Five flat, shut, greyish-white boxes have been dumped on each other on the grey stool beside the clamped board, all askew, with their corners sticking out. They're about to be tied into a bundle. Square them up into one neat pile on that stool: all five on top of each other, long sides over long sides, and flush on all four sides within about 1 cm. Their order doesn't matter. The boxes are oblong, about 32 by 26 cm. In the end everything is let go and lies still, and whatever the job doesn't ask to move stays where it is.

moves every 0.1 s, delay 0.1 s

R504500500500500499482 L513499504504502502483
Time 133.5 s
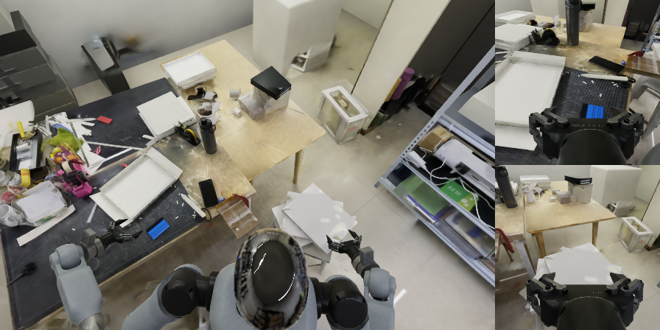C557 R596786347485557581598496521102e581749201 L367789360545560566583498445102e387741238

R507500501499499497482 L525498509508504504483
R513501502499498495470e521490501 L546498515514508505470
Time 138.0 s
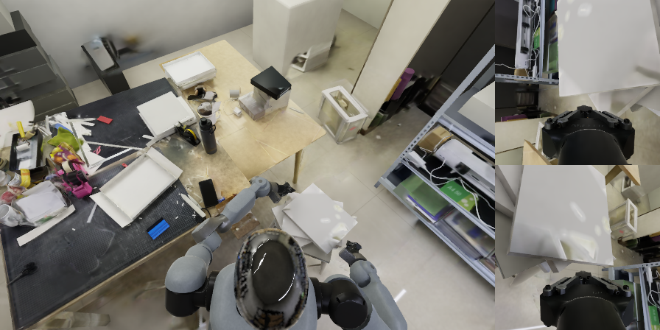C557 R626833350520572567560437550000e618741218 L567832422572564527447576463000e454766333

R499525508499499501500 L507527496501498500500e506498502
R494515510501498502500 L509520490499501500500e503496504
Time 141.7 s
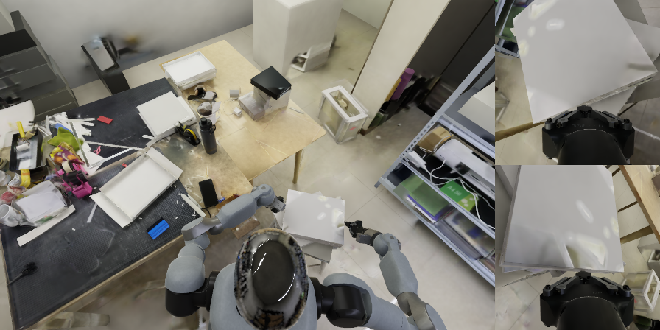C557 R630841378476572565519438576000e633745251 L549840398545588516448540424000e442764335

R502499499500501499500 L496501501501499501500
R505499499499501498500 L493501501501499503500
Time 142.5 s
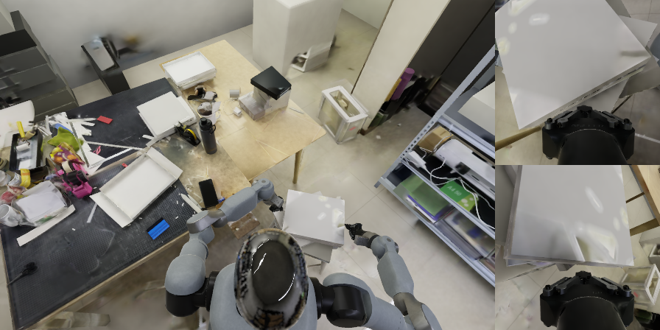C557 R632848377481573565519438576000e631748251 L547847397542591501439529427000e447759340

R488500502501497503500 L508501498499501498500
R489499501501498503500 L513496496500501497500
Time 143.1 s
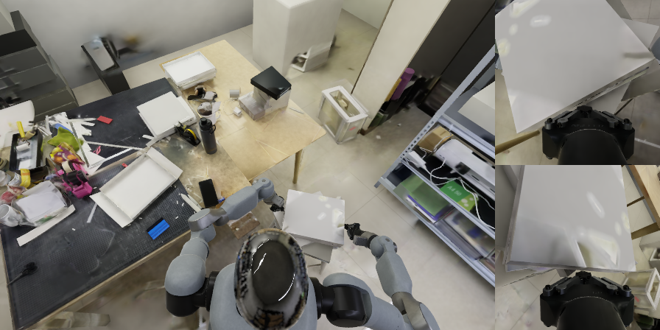C557 R629848377478573565519438576000e631749252 L549847397544590499439529426000e448758342

R481489513501492502500 L513484484494495498500e497496503
R479492522501486501500 L508486476488489499500
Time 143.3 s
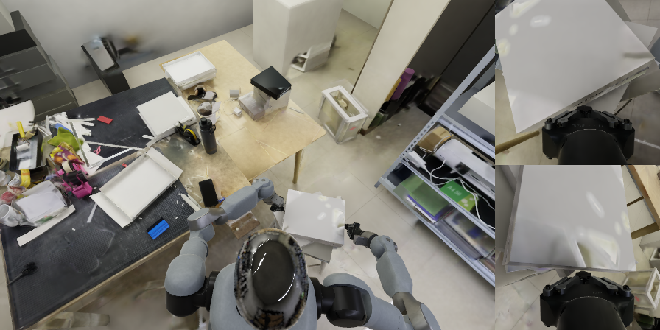C557 R629847378477573564518438577000e631748253 L548846397543590499441528424000e447758342

R475494534502480499500 L505489464481483498500
R471498539502477499500 L503491458476478498500
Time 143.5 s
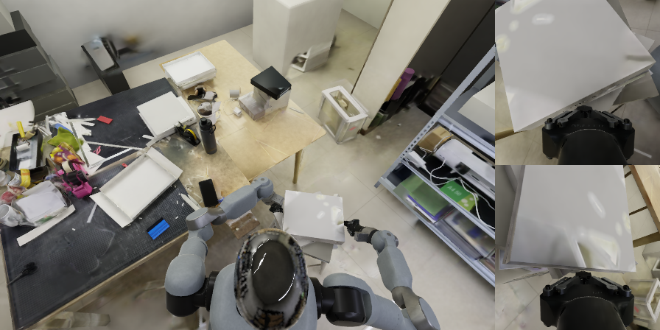C557 R628846383472574561508438578000e631750259 L546845393542591495449518416000e446758342

R470498534501480500500 L506491464480482497500
R474498526501485501500 L511490474486487495500
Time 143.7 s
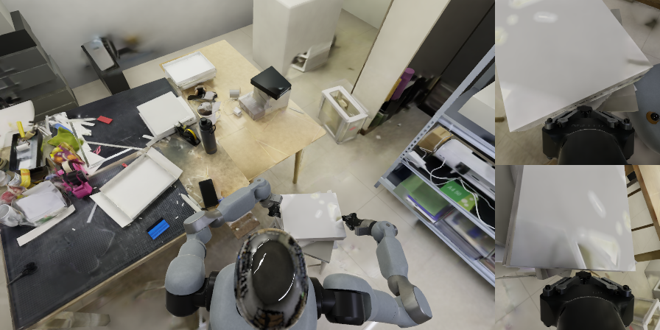C557 R625846390465574557495438578000e630752268 L543846385542590486464503407000e444760339

R478500512501491502500 L514489486494494495500
R481501504500496503500 L514491494499499496500
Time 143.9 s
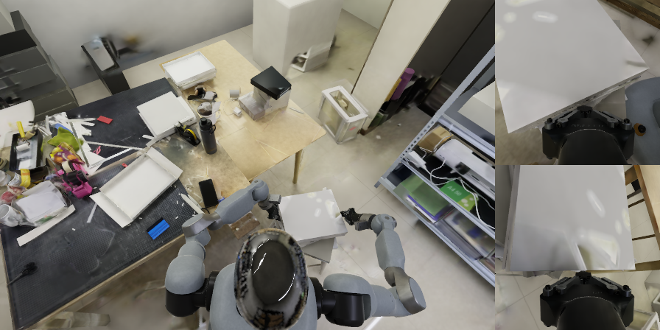C557 R624845394462575555489438577000e629753274 L542845381544588483472495404000e442762337

R483502499500497502500 L514490498500501497500
R482500499501497503500 L513491499e502497504
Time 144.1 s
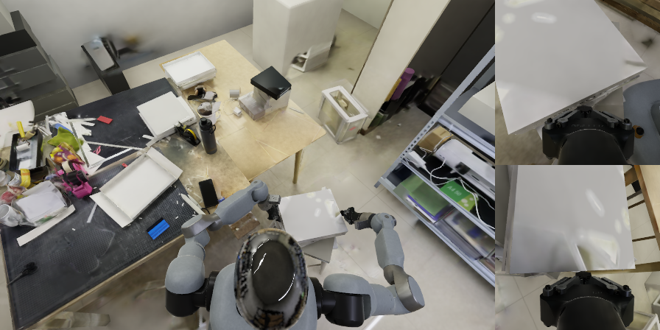C557 R624845395462575554488438578000e629754275 L543845380545588482472495404000e442763337

R482500499501497503500 L513491499
R482501498500497503500 L513491501501500497500
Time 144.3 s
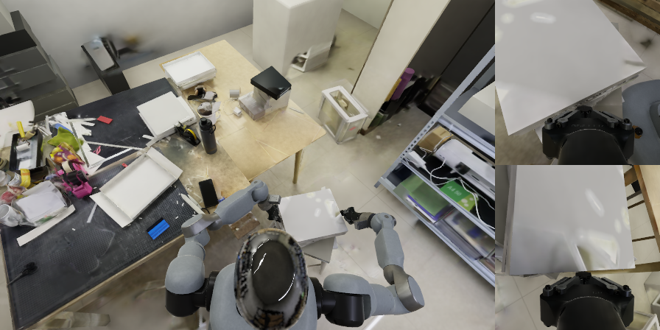C557 R624845395462575555488438577000e629754275 L543845380544588482472494404000e442762337

R482501498500497503500 L513491501501500497500
R482501498500497503500 L513491500501500497500
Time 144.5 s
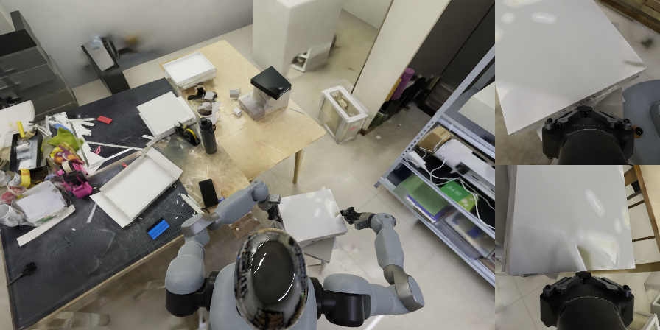C557 R624845395462575554488438577000e629754275 L543845380544588482472494404000e442762337

R482500499500497503500 L513491499501501497500
R482500499500497503500 L513491499501501497500
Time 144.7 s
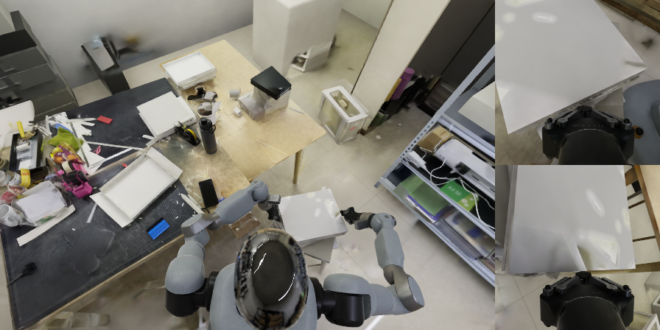C557 R624845395462575554488438577000e629754275 L543845381545588482473494404000e442762337

R482500499501497503500 L513492499501501497500
R481500499501497503500 L513492499501501497500
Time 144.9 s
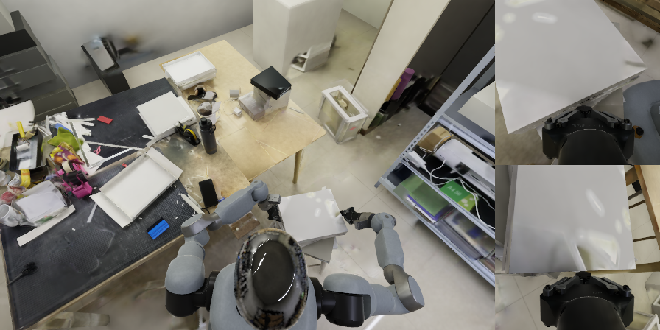C557 R624845395462575554488438577000e629754275 L543845381545588482473495404000e442762337

R482501498500497503500 L513492499500501497500
R482501498500497503500 L513492498500501497500
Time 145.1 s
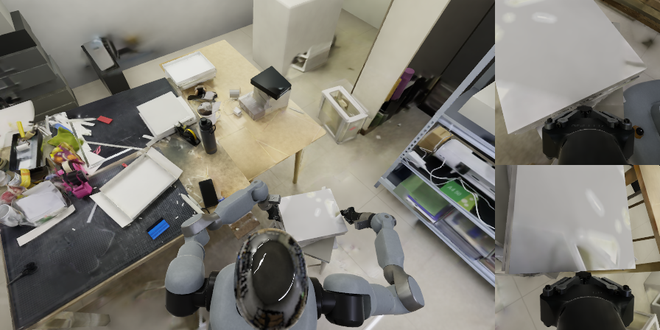C557 R624845395462575555488438577000e629754275 L543845381545588482473495404000e442762337

R482501498500497503500 L513492498
R482500499500498503500 L514491498501501497500
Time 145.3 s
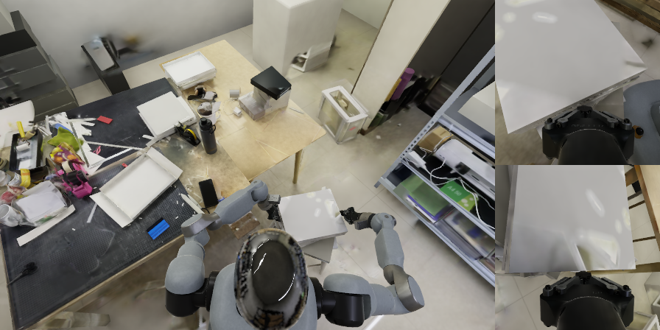C557 R624845395462575554488438577000e629754275 L543845381545588482473494404000e442762337

R482500499500498503500 L514491498501501497500
R482500499501497503500 L513491499
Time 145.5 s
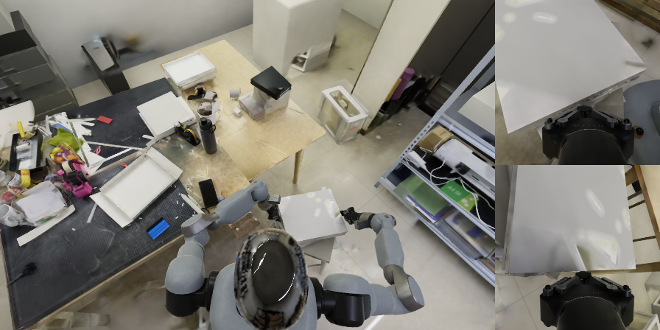C557 R624846395462575554488438578000e629754275 L543845381545588482473495404000e442762337

R481500499501497503500 L513492499
R481500498500497503500 L513492499
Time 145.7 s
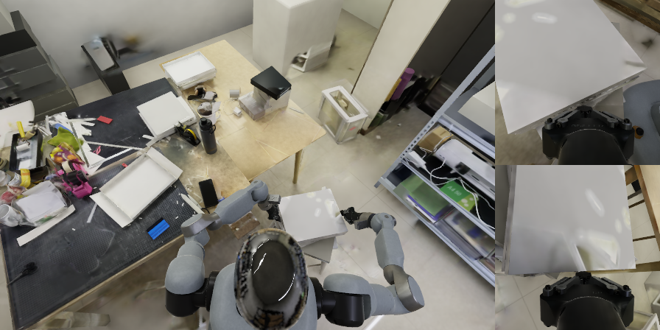C557 R624845395462575555488438577000e629754275 L543845381545588482473495404000e441762337

R482500498500497503500 L513492499
R482500499500497503500 L513492499
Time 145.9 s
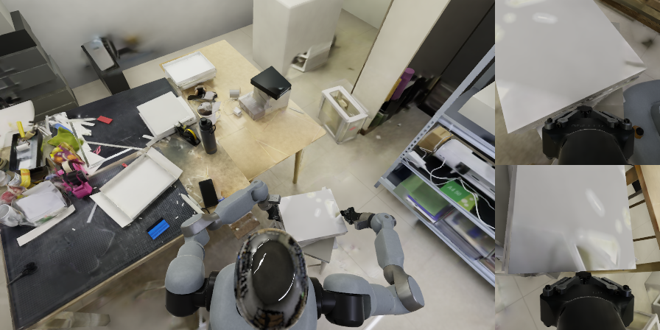C557 R624846395462575554488438578000e629754275 L543845381545588482473495404000e441762337

R481499500501497503500 L513492499
R481499500501497503500 L513492499
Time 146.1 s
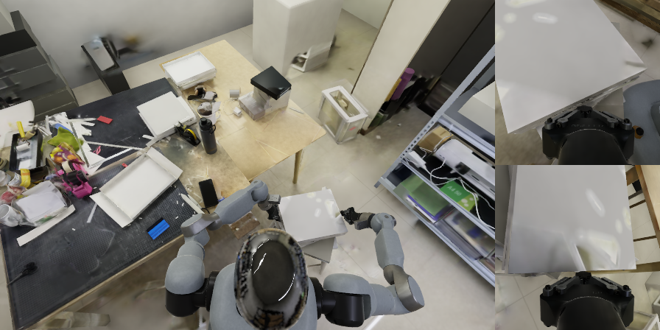C557 R624846395462575554488438578000e629754275 L543845381545588482473495404000e441762337

R482500499501497503500 L513492499
R482500498500497503500 L513492499
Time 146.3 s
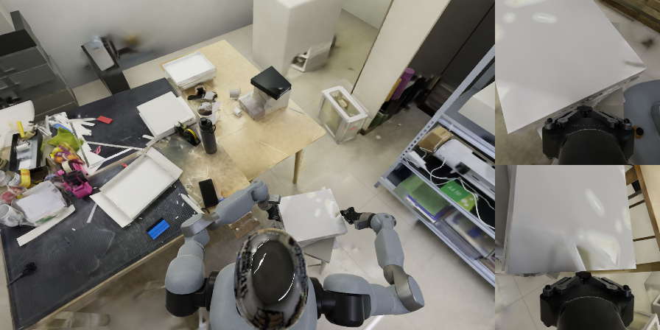C557 R624845395462575554488438577000e629754275 L543845381545588482473495404000e441762337

R482500498500497503500 L513492499
R482500499500497503500 L513492499
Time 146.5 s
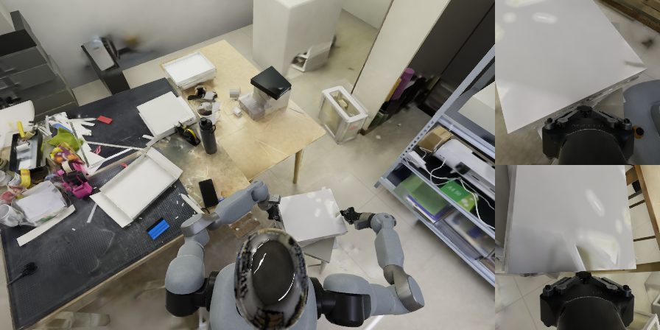C557 R624846395462575554488438577000e629754275 L543845381545588482473495404000e441762337

R481499499501497503500 L513492499
R481499499501497503500 L513492499
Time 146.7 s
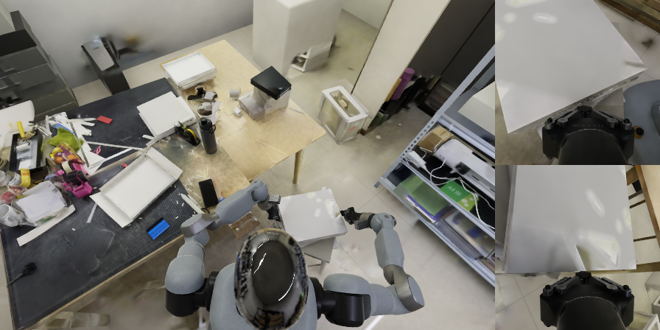C557 R624846395462575554488438578000e629754275 L543845381545588482473495404000e441762337

R482500499500497503500 L513492499
R482499499500497503500 L514492498
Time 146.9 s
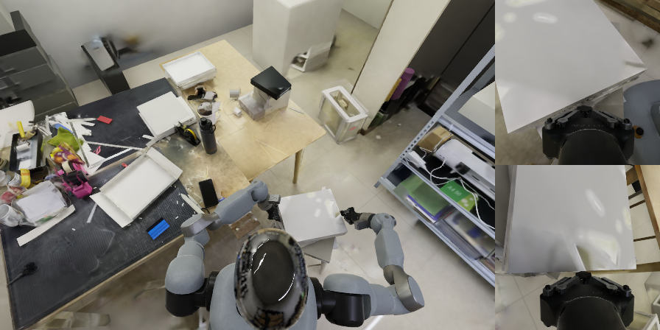C557 R624846395462575554488438578000e629754275 L543845381545588482473495404000e441762337

R482499500501497503500 L514492498
R482499500501497503500 L513492498
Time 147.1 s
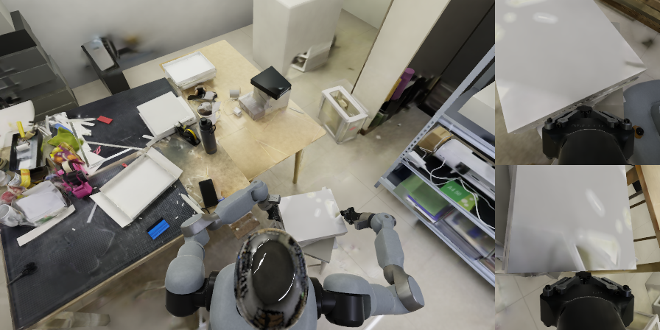C557 R624846395462575554488438578000e629754275 L543845381545588482473495404000e441762337

R482500499501497503500 L513492498
R482500498500497503500 L513492498
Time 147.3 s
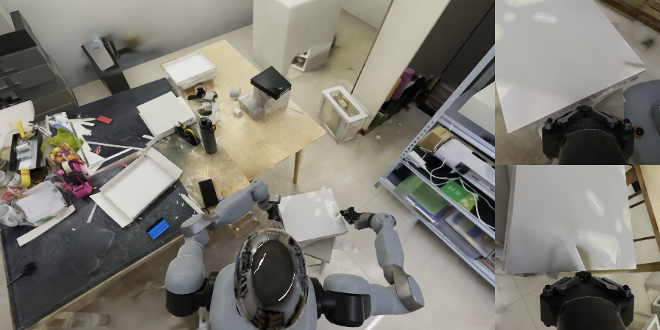C557 R624845395462575554488438577000e629754275 L543845381545588482473495404000e441762337

R482501498500497503500 L513492499
R482500498500497503500 L513492499
